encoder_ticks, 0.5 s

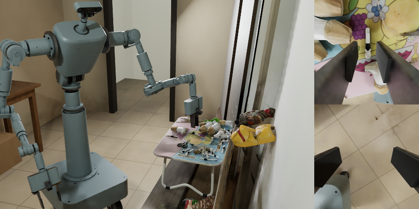R joints 115 -78 -88 -79 17 50 -6, 444 -396 -202, 35 1 -94, -1 -100 -2, 88. L joints -142 -79 100 -96 -12 106 -20, 654 486 67, 10 3 -99, 16 -99 -1, 30. Base. Camera 1852 -856 855, -71 61 -34, 65 76 0
3360,1165,1051,1153,2239,2622,1984,88,428,1149,3191,959,1914,3255,1816,30,0,0,2048

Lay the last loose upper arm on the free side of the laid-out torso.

3360,1165,1051,1153,2239,2622,1984,88,447,1146,3191,958,1920,3234,1813,28,0,0,2048
